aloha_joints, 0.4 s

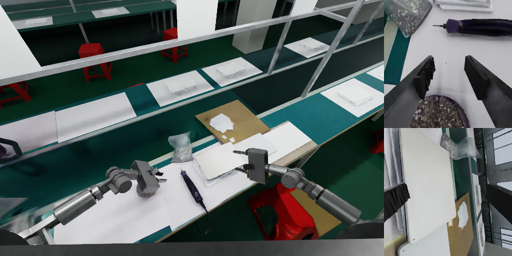R joints 108 -51 -125 -81 -115 -25 78, 580 -274 154, 54 69 -49, 55 15 82, 96. L joints 73 84 -57 -67 -26 45 21, 520 129 81, 30 -60 -74, -87 -49 5, 39. Torso joints 252. Base. Camera 60 -2 1017, 66 -3 -75, -2 -100 2
[1.273, 1.467, -0.989, -1.171, -0.447, 0.779, 0.364, 0.40, 1.879, -0.895, -2.178, -1.417, -2.011, -0.441, 1.362, 1.00, 0.252, 0.000, 0.000, 0.000]

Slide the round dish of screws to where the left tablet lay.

[1.200, 1.579, -1.098, -1.074, -0.259, 1.058, 0.421, 0.40, 1.879, -0.895, -2.178, -1.417, -2.011, -0.441, 1.362, 1.00, 0.252, 0.000, 0.000, 0.000]
